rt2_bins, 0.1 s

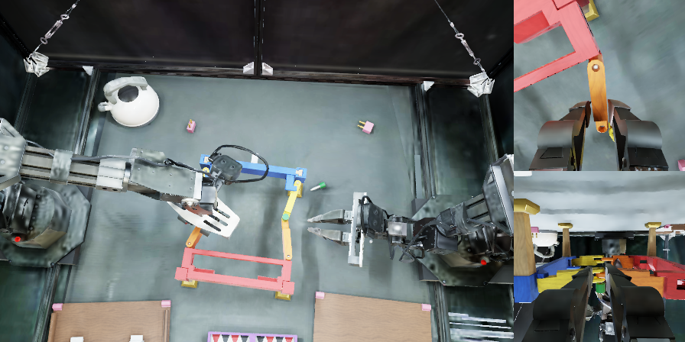R 7 -137 82, 11 96 -27, -99 12 1, 11. L -8 97 105, -2 1 -100, 48 88 0, 18. Camera -184 -12 924, 35 0 -94, 4 -100 1

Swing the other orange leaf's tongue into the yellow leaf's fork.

0 128 128 128 128 128 128 211 128 128 128 127 128 123 184
